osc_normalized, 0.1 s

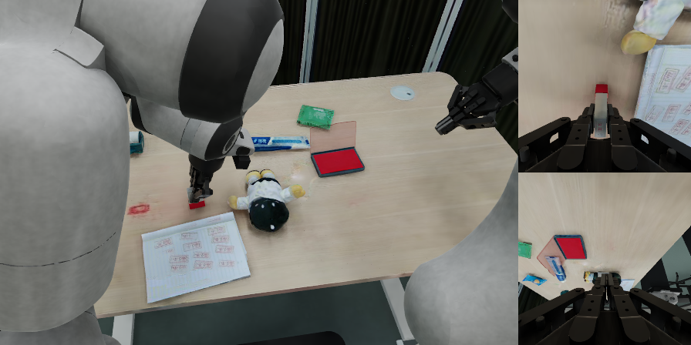R 460 -398 192, -10 70 -71, -99 -14 0, 2. L 431 157 48, -5 33 -94, -98 -21 -2, 14. Camera -138 40 740, 67 -4 -74, -7 -100 -1

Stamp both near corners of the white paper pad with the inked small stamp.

[0.000, 0.000, 0.000, 0.000, 0.000, 0.000, 0.99, -0.002, 0.004, 0.000, 0.000, 0.000, 0.000, -0.21]
